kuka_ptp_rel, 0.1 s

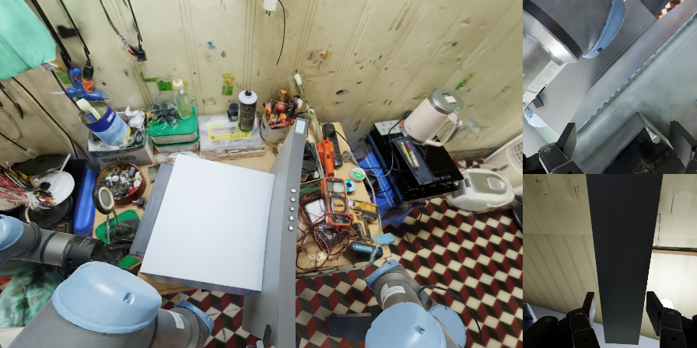R joints 27 -124 -75 -189 56 24, 80 77 406, 84 -38 39, 36 92 14, 52. L joints -39 -98 -112 -141 69 -48, 285 369 253, -30 -94 -16, 72 -11 -69, 87. Camera 122 165 979, 46 -16 -87, -17 -98 9

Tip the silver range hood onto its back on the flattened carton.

R: PTP_REL {A1 -0.17, A2 -0.40, A3 0.71, A4 -0.38, A5 -0.63, A6 -0.64}
R: GRIP(52.1)
L: PTP_REL {A1 0.10, A2 -0.81, A3 0.11, A4 0.33, A5 0.10, A6 0.23}
L: GRIP(87.2)
